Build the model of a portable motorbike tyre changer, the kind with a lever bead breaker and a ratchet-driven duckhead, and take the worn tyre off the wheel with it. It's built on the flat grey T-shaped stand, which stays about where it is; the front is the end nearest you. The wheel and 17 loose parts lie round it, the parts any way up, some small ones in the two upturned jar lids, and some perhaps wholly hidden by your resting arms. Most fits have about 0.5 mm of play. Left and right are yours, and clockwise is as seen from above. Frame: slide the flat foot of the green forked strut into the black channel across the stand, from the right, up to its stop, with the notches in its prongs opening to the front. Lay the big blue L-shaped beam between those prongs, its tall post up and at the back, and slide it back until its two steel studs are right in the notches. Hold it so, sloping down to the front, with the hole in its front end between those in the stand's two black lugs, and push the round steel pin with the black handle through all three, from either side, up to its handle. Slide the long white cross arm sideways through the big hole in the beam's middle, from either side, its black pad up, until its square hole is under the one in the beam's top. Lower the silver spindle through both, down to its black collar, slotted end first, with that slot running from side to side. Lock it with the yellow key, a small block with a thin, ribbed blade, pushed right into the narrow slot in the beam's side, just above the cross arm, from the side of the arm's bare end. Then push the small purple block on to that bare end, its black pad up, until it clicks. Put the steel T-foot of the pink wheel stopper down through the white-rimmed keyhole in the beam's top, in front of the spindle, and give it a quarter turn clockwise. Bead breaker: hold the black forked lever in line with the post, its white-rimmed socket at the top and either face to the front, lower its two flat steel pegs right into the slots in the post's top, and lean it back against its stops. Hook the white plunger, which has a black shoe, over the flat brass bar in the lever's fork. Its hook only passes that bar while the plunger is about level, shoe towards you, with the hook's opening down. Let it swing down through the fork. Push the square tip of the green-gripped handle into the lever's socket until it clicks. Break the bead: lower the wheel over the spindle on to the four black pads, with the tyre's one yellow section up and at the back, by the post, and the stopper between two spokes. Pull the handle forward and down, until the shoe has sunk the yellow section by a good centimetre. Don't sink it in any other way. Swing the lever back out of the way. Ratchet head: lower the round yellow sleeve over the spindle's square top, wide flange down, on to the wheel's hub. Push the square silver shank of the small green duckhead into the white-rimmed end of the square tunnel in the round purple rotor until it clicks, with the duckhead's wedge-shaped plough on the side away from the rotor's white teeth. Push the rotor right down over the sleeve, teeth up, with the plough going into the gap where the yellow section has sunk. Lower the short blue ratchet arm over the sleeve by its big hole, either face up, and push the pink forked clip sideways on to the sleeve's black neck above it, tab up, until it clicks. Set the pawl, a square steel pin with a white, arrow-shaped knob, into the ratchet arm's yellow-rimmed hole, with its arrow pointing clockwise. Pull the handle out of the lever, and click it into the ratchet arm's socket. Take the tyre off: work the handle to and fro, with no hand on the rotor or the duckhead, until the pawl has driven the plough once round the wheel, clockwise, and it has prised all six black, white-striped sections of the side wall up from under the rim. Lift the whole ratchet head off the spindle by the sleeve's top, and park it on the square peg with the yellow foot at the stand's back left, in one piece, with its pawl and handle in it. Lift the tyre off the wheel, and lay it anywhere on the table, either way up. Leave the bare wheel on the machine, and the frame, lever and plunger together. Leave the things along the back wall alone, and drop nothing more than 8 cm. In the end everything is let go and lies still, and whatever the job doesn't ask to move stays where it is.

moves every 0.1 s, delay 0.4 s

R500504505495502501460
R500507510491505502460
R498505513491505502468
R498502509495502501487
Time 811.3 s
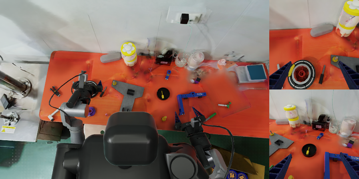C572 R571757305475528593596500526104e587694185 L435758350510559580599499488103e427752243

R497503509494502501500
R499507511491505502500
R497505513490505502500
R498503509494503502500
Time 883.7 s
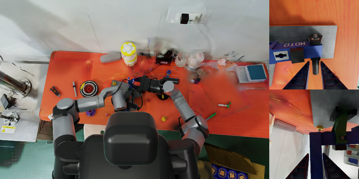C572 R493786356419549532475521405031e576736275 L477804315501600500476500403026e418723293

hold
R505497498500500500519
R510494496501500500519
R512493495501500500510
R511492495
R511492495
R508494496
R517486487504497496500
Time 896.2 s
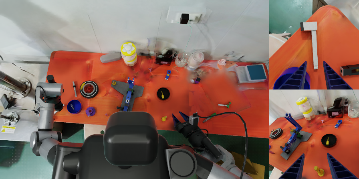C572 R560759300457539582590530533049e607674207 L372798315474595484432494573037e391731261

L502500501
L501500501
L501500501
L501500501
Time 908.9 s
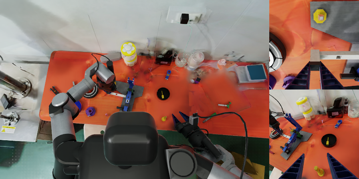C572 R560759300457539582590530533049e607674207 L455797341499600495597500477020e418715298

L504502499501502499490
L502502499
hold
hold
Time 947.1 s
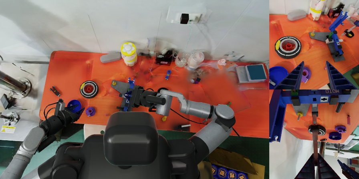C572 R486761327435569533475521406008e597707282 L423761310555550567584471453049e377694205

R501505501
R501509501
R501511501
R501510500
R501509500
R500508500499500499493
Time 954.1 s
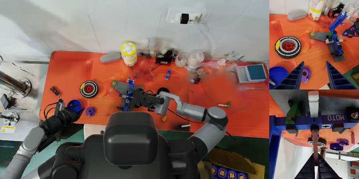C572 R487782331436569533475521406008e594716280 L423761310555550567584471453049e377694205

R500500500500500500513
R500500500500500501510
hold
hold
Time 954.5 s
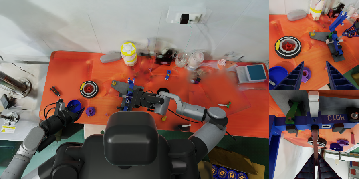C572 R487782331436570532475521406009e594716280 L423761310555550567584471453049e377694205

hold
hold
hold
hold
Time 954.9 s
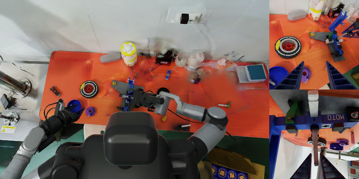C572 R487782331435569532474520406020e594716280 L423761310555550567584471453049e377694205

hold
R509491496500500500516
R517481491500500500516
R524474492502497498509
R528472495503494496500
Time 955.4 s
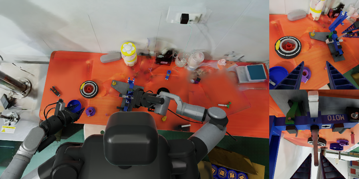C572 R487782331435569532474520406020e595715280 L423761310555550567584471453049e377694205

R534470501505491493500
R537470503506489491500
R539470506507488490500
R540471506507488491500
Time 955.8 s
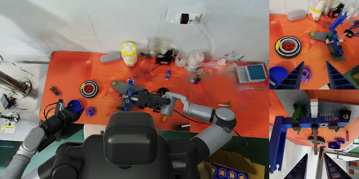C572 R496775328436570531477522405035e601705278 L423761310555550567584471453049e377694205

R541471506507488491500
R541471507507489490500
R522480507504494494500
R505492505
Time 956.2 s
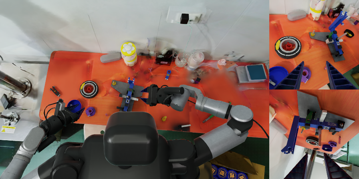C572 R512763328441576527497531405035e607685276 L423761310555550567584471453049e377694205

R498498501
R498498501
R498498500
R498498500
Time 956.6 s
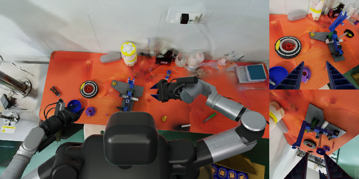C572 R524755330446580525512537408035e610675270 L423761310555550567584471453049e377694205

R499499500
R499499500
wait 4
R499502499501498500500e500502500
R498507497503494498500e499506502
R497514493505488495500e499511505
R495520490507483492500e497517508
R494524489510479491500e496523509
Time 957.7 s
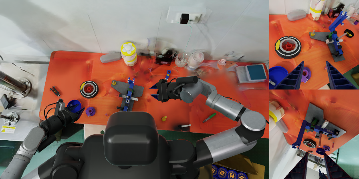C572 R524755330445580525513537408036e609676270 L423761310555550567584471453049e377694205

R493527489512475490500e496528508
R494529491514473489500e494533507
R495530495516472489500e493538504
R497530499517473489500e492541500
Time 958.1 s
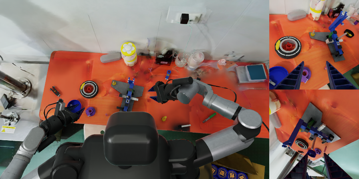C572 R522761327448582522535544417036e608681273 L423761310555550567584471453049e377694205

R499529504517475489500e490544496
R504527509518478488500e489545492
R509525513518481487500e488544487
R514524514516484486500e486544483
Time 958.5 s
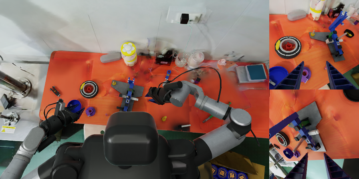C572 R520773325453586522571551451036e606695275 L423761310555550567584471453049e377694205

R521523514514488485500e485542479
R529522512512492485500e485538475
R534521507509495485500e485534473
R538520503505498485500e484529474
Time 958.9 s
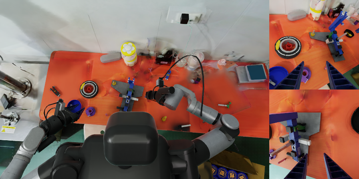C572 R522783330461587532590543492036e601713271 L423761310555550567584471453049e377694205

R539519499503499485500e485525476
R537517495501501487500e487520477
R532515491499501489500e489515480
R525512492499501492500e492510485
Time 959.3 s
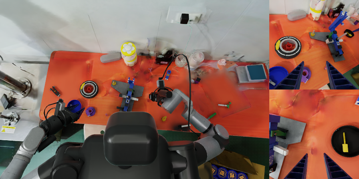C572 R534791335477587543597521510036e595728262 L423761310555550567584471453049e377694205

R516508494499501496500e495506490
R507504495e498502495
R503502498
R501502498
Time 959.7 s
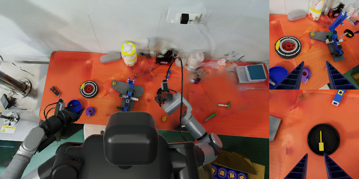C572 R548797335493589545599502511036e590736254 L423761310555550567584471453049e377694205

R501501498
R501501498
R501502498
hold
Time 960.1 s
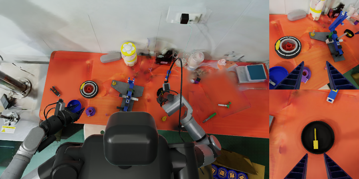C572 R551798334495589545599500511036e589737252 L423761310555550567584471453049e377694205

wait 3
R500504502500500500488
R500508503500500500488
R499509503500500500493
R498508504
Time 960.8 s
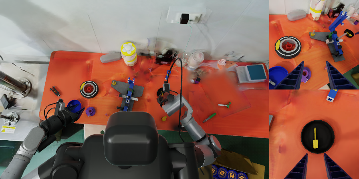C572 R551798333495589545599500510036e589737251 L423761310555550567584471453049e377694205

R498507504
R498505503
R498504503
R498504504
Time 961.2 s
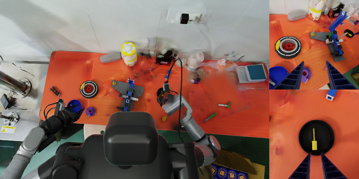C572 R551801334496589545600500510024e588738251 L423761310555550567584471453049e377694205

R498504504
R498504503
R497504503
R497504503
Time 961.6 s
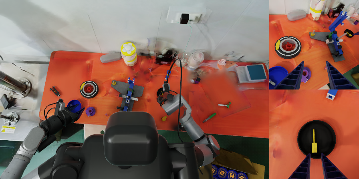C572 R551804335496589545600500510024e587738252 L423761310555550567584471453049e377694205

R498503503
R498503503
R498504503
R497504503
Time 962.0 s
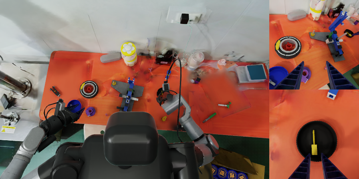C572 R551806336496589545600500510024e587739252 L423761310555550567584471453049e377694205

R498504503
R497503504
R498502503
R498500502
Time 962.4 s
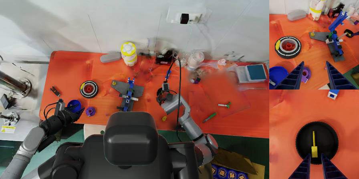C572 R551807337496589545600500510024e586739253 L423761310555550567584471453049e377694205

R498500501
R498499501
R498499501
R498499501
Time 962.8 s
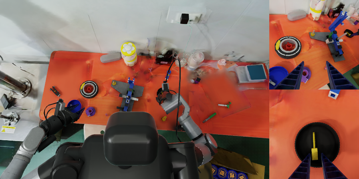C572 R551809338496589545600500510024e585739253 L423761310555550567584471453049e377694205

hold
hold
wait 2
R500500500499499500476
R500500500499499500476
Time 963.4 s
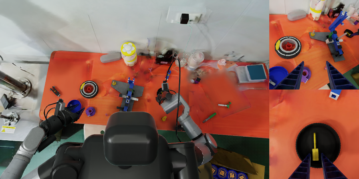C572 R551809338495589545599500510024e585739253 L423761310555550567584471453049e377694205

R501500500500500500490
R502501500500500500490
R501501499500500500490
hold
hold
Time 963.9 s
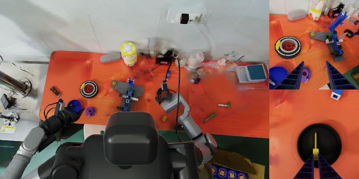C572 R550808338495589544599500511011e585739254 L423761310555550567584471453049e377694205

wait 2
R500488500
R500476500
R500469503
R499467504
R499480504
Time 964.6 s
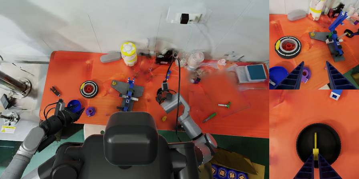C572 R551808337495590544599500511011e586739254 L423761310555550567584471453049e377694205

R499492505
R500498502
R500498502
R500498502
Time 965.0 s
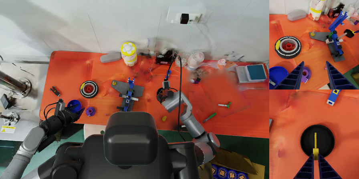C572 R551798337495590544599500511011e588737255 L423761310555550567584471453049e377694205

R500498502
R500499502
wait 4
R492498502501496500490e501499503
R473493507504483499490e504494512
R450487509507467497490e507486523
R435485505508457495490e509480531
R432487494509451494490e510474534
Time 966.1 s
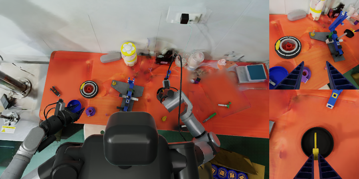C572 R550797338495589544599500512011e588736257 L423761310555550567584471453049e377694205

R440492483508450493490e511469532
R455497474507454493490e510468529
R468500472506461494490e509470523
R483504475503472494490e506476517
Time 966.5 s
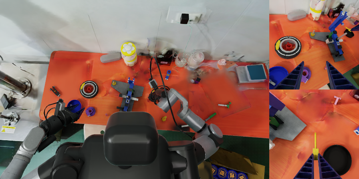C572 R529791340476585546581492558011e591730265 L423761310555550567584471453049e377694205

R492503483501483496490e503485510
R497501493501493499490e502493504
R500501497
R500502498
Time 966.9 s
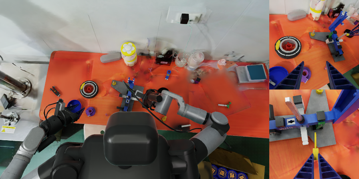C572 R512790331458584534532479592011e595719276 L423761310555550567584471453049e377694205

R500501498
R500501498
R500501498
hold
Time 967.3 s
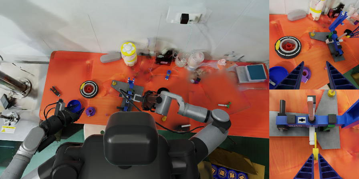C572 R511790328456585530522477595011e596715278 L423761310555550567584471453049e377694205

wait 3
R499504500
R499508499
R499510499
R499509499499501499490
R499508500
R499507500
R499506500
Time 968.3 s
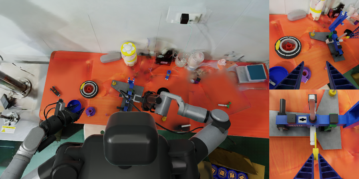C572 R511792328456585530522477595011e595716278 L423761310555550567584471453049e377694205

R499506499
R499506499
R499505499
R497503500
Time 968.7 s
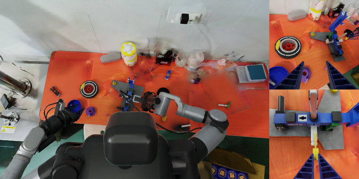C572 R510795328457585530523478595011e594718278 L423761310555550567584471453049e377694205

R496503501
R496502501
R496502502
R495502503
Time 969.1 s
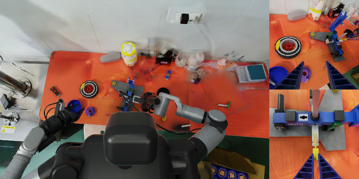C572 R510797328457585530523478595011e594719278 L423761310555550567584471453049e377694205

R495502502
R495501502
R497501502
hold
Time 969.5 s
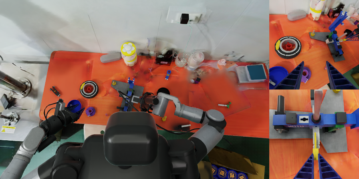C572 R508798328457585530523478595011e592720278 L423761310555550567584471453049e377694205

hold
hold
hold
hold
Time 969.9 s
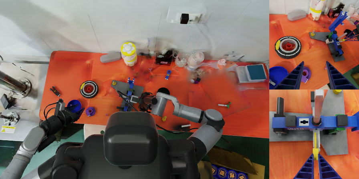C572 R507798328457585530523478595011e591721279 L423761310555550567584471453049e377694205

hold
hold
R498500501
R496499501500500501490
R497499501
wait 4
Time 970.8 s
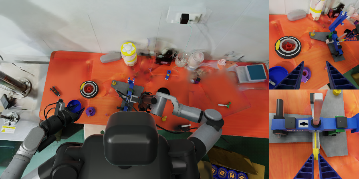C572 R506798329457585530523478595011e590721279 L423761310555550567584471453049e377694205

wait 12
R499500501
R498500501
R498500501
R498500501
hold
R498500500
R497501500
R496501501
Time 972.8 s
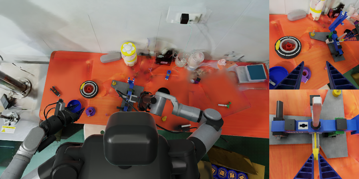C572 R505798329456585530523478595011e590721280 L423761310555550567584471453049e377694205

R496501501
R497501500
R496501500
R496501500
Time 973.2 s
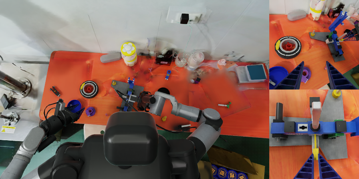C572 R504798330456585530523478595011e589722280 L423761310555550567584471453049e377694205

R496501501
R496501501
R495501500
R496501500
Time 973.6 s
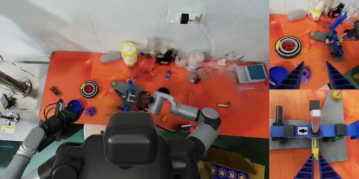C572 R502798330456585530523478595011e587722281 L423761310555550567584471453049e377694205

R496501500
R496501501
R495501501
R496501500
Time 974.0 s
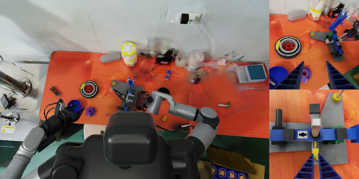C572 R500798331456585530523478595011e586723282 L423761310555550567584471453049e377694205

R496501500
R497501500
R497501500
R497501500
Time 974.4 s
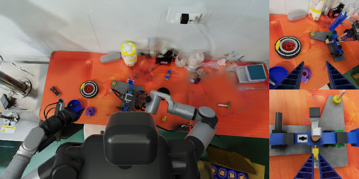C572 R498798331456585530523478595011e584724283 L423761310555550567584471453049e377694205

R497501500
R497501500
hold
hold
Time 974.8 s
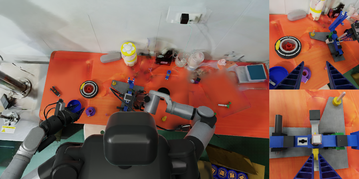C572 R497798332456585530523478595011e583724283 L423761310555550567584471453049e377694205

R500500500
hold
R501500500
R501500500
